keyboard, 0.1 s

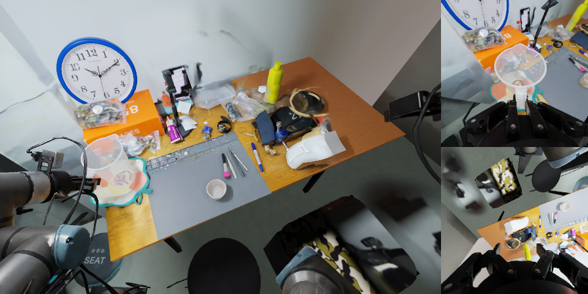R 371 311 291, 3 88 48, -100 2 1, 88. L -410 594 295, 14 85 50, 97 -2 -23, 20. Camera 750, -1 82 58, 100 2 0

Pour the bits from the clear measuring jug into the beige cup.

L> d12 r12 s2 k4 q1 j1 x20
